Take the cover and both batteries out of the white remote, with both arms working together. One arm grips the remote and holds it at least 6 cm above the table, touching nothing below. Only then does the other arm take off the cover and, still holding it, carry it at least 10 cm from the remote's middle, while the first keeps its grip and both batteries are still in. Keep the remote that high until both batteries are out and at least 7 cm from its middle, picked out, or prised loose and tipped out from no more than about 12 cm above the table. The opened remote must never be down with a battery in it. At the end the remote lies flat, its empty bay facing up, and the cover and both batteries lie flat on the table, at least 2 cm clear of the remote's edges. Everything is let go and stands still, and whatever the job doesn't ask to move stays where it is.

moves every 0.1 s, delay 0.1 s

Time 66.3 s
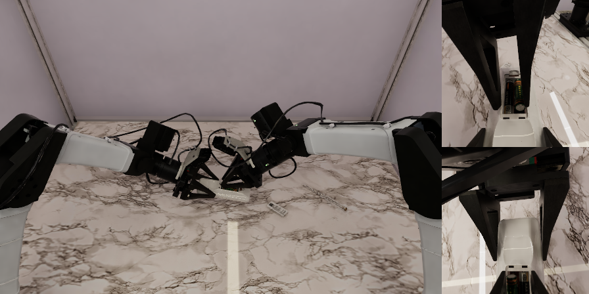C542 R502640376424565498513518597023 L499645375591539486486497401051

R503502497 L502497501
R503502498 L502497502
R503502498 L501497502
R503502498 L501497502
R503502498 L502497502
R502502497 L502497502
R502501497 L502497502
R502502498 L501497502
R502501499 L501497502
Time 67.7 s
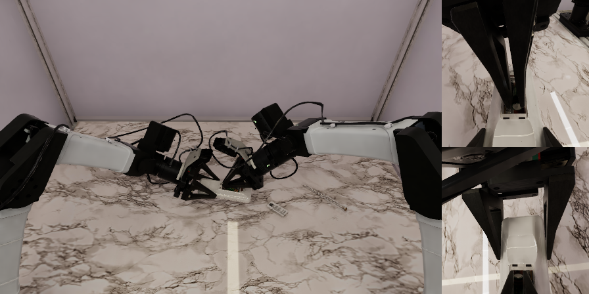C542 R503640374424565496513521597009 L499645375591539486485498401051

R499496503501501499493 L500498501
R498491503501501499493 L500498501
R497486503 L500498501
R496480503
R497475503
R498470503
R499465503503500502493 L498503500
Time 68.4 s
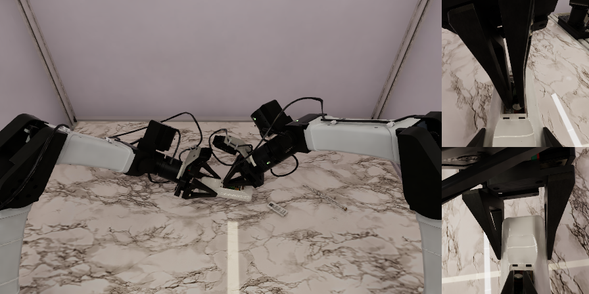C542 R504639374426567495514522597009 L500644375592537485484500401051

R500460503503500503493 L497506500498499503490
R501458501504499504493 L497508500498498504490
R503456498504499504493 L496510500497498504490
R509460485507497502493 L495512501497497505490
R515462474509495499493 L494514502497496505490
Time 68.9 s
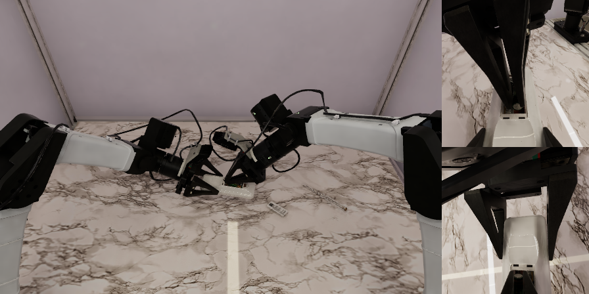C542 R505636373428569494515524596009 L501641375592534483481502402051

R521466465510493497493 L493514502497496505490
R523479461511491494493 L495510500497498503490
R518490463512490494493 L500506492497502501490
R514497467512490494493 L504504489498503500490
R513505474512490495493 L504502490498503499490
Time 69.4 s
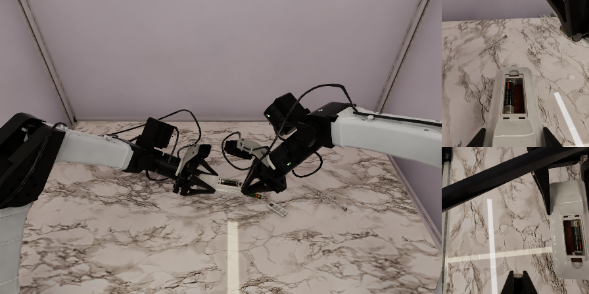C542 R515631358437577492511519598009 L498644378591539489488499401051

R512510482513491497493 L503501492499503499490
R508511489512492499493 L503499494500503498490
R504517496512493500493 L503497496500503498490
R498518503514493503493 L503497497500502498490
R496522506514493504493 L502497498
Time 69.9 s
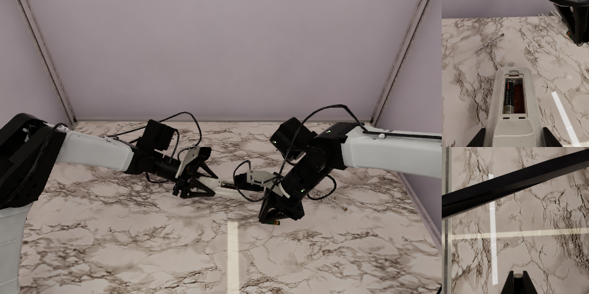C542 R524642347449585489506517598009 L498645377591540487487498401051

R495524507515492504493 L501498499
R493523509515492505493
R491523510515492505493
R488514512513494506493
R485512514512494507493
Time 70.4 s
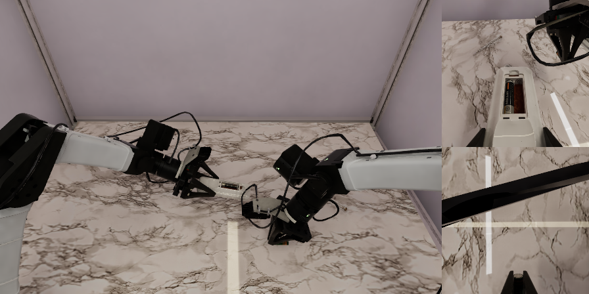C542 R530656343455589489501512599009 L499645376591538486485498401051

R484511515511495507493
R485514513510495506493
R486514512509496506493
R483506513509496506493
R482503514508496507493
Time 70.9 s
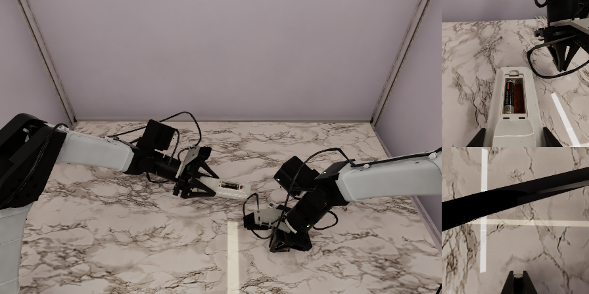C542 R532663343457590491499509600009 L499644376591538486485498401051

R481502514508497507493
R482503513507497507493
R483505512507497507493
R483505512507497507493
R483505512507497507493
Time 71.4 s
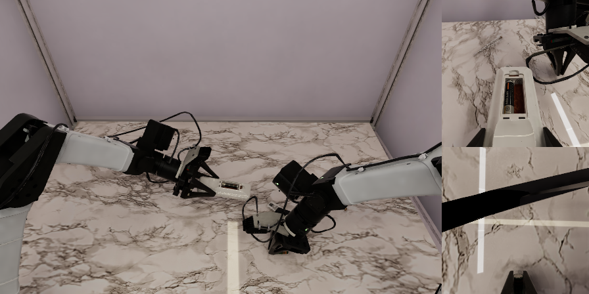C542 R532666343457590492498508600009 L499645376591538486485498401051

R483501512507497507493
R483499512507497507493
R484499511506497506493
R485499510506497506493
R486499510505497506493
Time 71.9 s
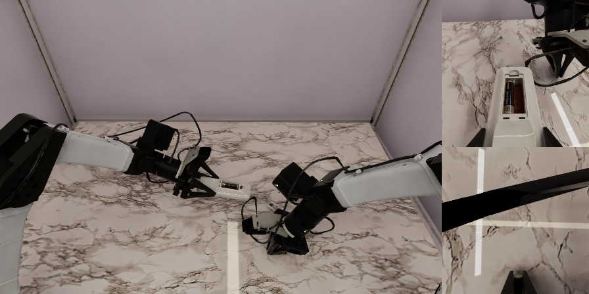C542 R531667344456589494498506600009 L499645376591538486485498401051

R486499509505497505493
R487499508505498505493
R490499507504498504493
R492499506503499503493
R496499504
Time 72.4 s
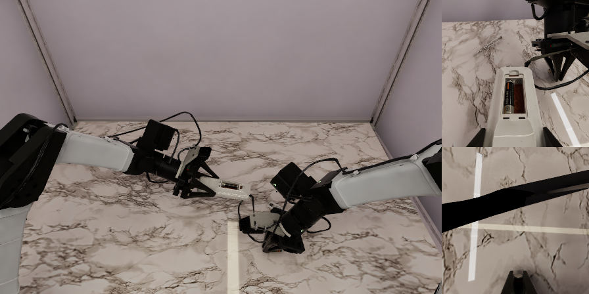C542 R528667345452588496496502600009 L499645376591538486485498401051

R498499502
R499499502
hold
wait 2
R500499501500500500517
R500499501500500500517
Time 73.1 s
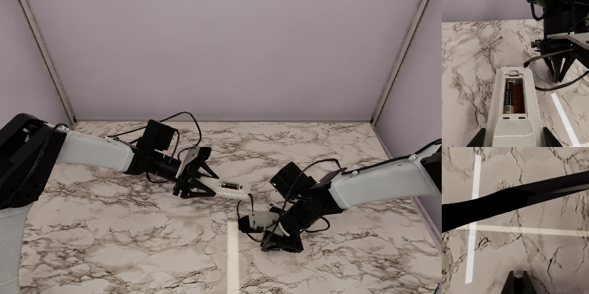C542 R527667346451587497495501600009 L499645376591538486485498401051

R500499501500500500515
R499496502
R499496502
R499496501
R499482502
R498467503
R493452513502503503508
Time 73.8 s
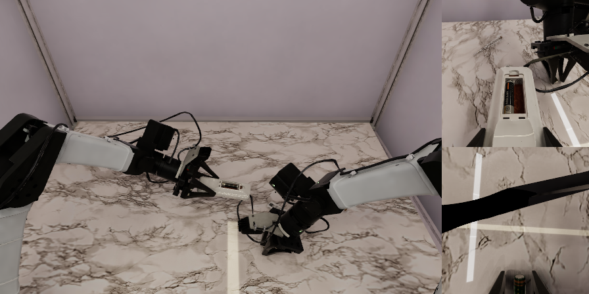C542 R528668346452588496495502600024 L499645376591538486485498401051

R489441523504505507508
R487438531505507510505
R487440533504509511500
R487441535503510511500
R484439536503510513500
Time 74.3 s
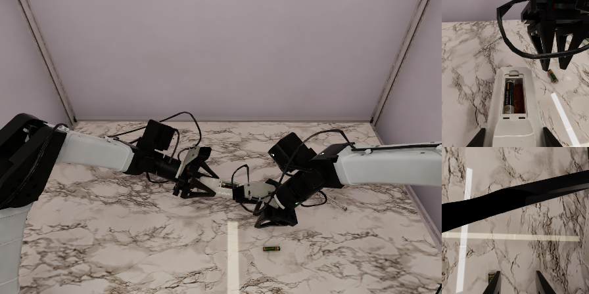C542 R522649356445584505499494600032 L499645376591538486485498401051

R480447535503509513500
R479459533502509512500
R483476524499507509500
R483492522498506508500
R483499521498505507500
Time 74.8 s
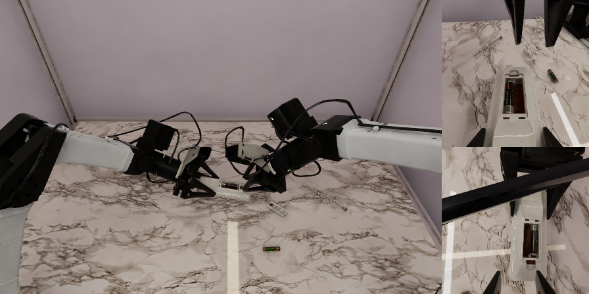C542 R515633369437576516509487599032 L499645376591538486485498401051

R482498522500505508500
R482494522502505509500
R486490517502504508500
R488492514502503507500
R490495512501502506500
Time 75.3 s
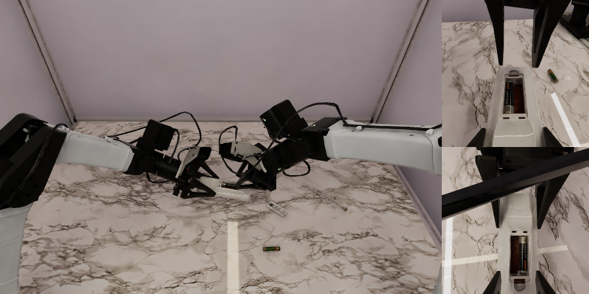C542 R511636374435574518513488598032 L499645376591538486485498401051

R491499511501502505500
R491501510501502505500
R491501510501501505500
R492501509501501505500
R493500508500501504500
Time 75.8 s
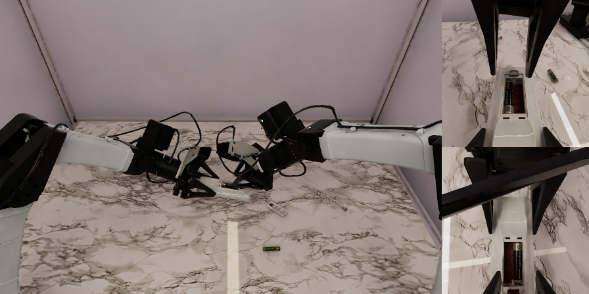C542 R509638376435573519514488598032 L499645376591538486485498401051

R494498506500501504500
R495496505500501504500
R495494505501501504500
R495494505500501504500
R495494505500501504500
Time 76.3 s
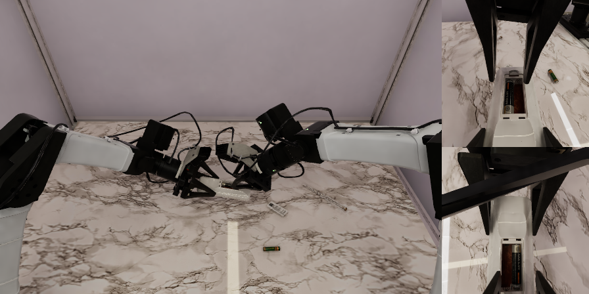C542 R509639376435573519514488598032 L499645376591538486485498401051

R496495504500501504500
R497495503500501503500
R498496502
R500498502
hold
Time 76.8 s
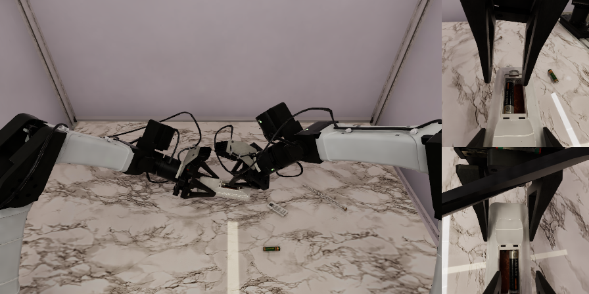C542 R508638377433571519515488598032 L499645376591538486485498401051

hold
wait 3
R499503500
R499506501501500500500
R499506501
R499509501
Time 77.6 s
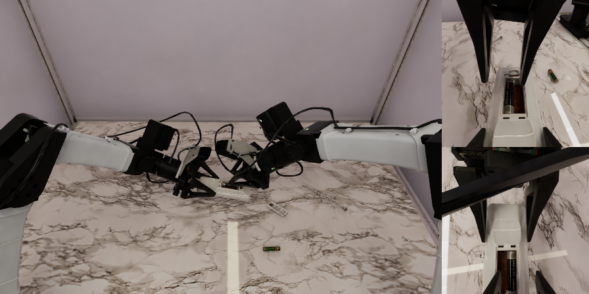C542 R507638378432571520516488598032 L499645376591538486485498401051

R500512501500499500500
R500513500
R501515499500499500500
R502516499
R502514498
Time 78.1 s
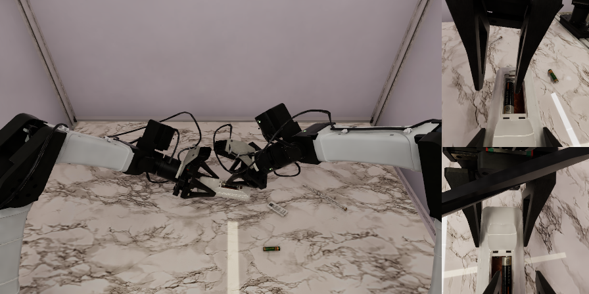C542 R506638379431569521516486598032 L499645376591538486485498401051

R503515497
R504515495
R505515495
R505514494498499498500
R505514494498499498500
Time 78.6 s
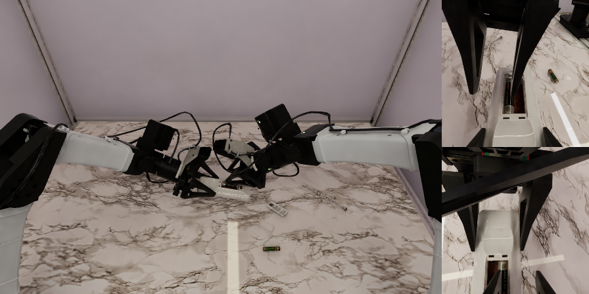C542 R506639380430568522516485598032 L499645376591538486485498401051

R505513494498500498500
R503508497
R501503499
hold
R500500499500500499469
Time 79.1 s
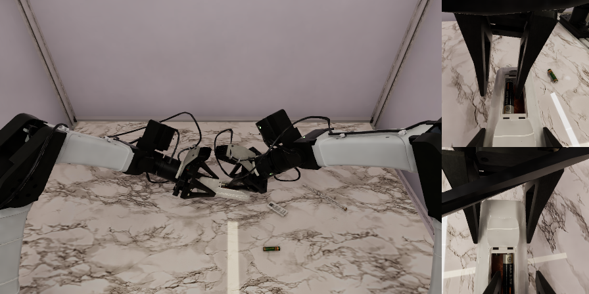C542 R507642379431569520516487598032 L499645376591538486485498401051

R500501498500500499469
R500500499501500499483
R501501501501501499485
R502499501505502498485
R502497501510502498485
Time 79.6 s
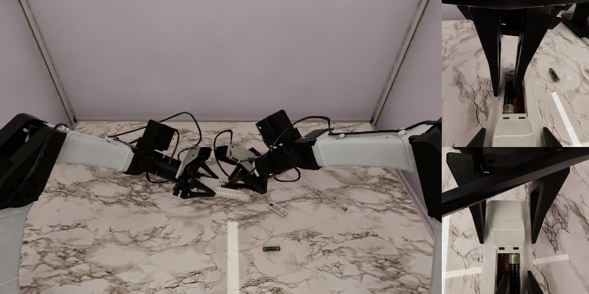C542 R507642378430569519515488598016 L499645376591539487486498401051

R502495500513502497490 L501498499
R504491502516503496490 L501497499
R504487502519503495490 L501495499
R503484503521503495490 L501495499
R503479504520503495490 L501496499
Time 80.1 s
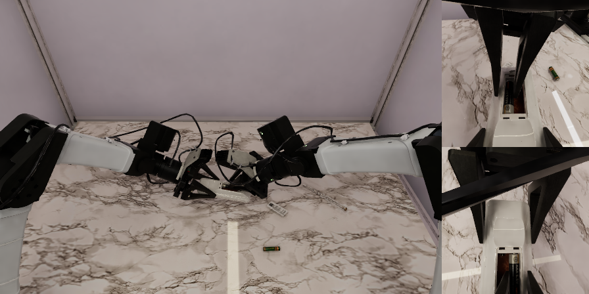C542 R507643377430567525516481597016 L499646376591540486485500401051

R502475505518502496490 L500496500
R502468506515501497490 L500497500
R502463505512501498490
R502464505511501498490 L499500499497500501490
R501466505511500499490 L498501500497499501490
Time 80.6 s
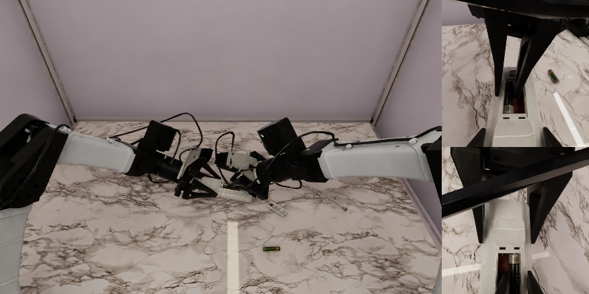C542 R508642376433568531517473595016 L500644376592537486484502401051

R500467506511500499490 L497502500497499502490
R500468506511500500490 L497503501497499502490
R500468506511500500490 L497503501497499502490
R500468507511500500490 L497502501498499502490
R499469507511499500490 L497503501498499502490
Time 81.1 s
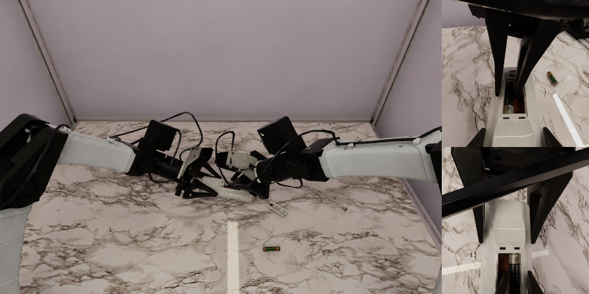C542 R508640376434568532516471595012 L500644375592537485484500401051

R500477509508501501493 L499503500
R499495503501501501493 L504497501506502498490
R500512498495501500493 L506495502508502497490
R500515497494501500493 L506495502508502497490
R499515496494500500493 L506495503508501497490
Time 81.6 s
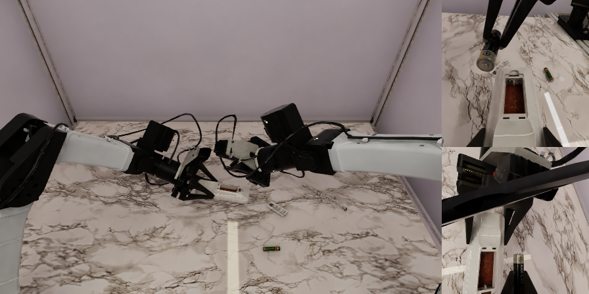C542 R508629378433563540516459590009 L498646375590540484486491401051

R499515496494500500493 L504496504507501497490
R500514497495500499493 L503497503505501498490
R500511497496500500493 L501499501503500499490
R500507497
R500503497
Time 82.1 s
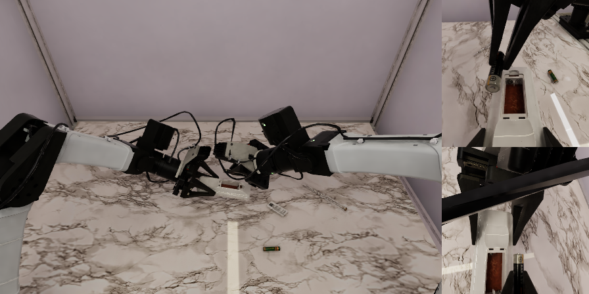C542 R507632378434564539516462591009 L499644376592538486485498401051

R500502498 L500503499
L499503498
L499503498
L499503498
R500498501 L499503499
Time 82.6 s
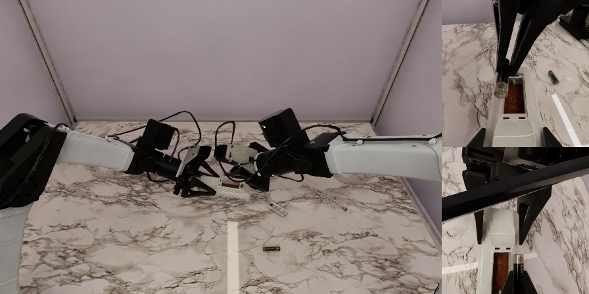C542 R508634377434565537516464592009 L499644376592537486485499401051

R500498501 L499503499
R500498501 L499503499
R499497501 L499503499
R499497502
R499497502
R500498501
R500498501
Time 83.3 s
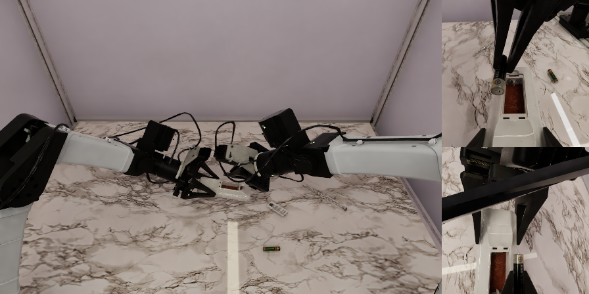C542 R508633377434565537516464592009 L499645376591538486485498401051

hold
hold
hold
R510500489495500499493
R520501478491500499493
R530502467486500499493
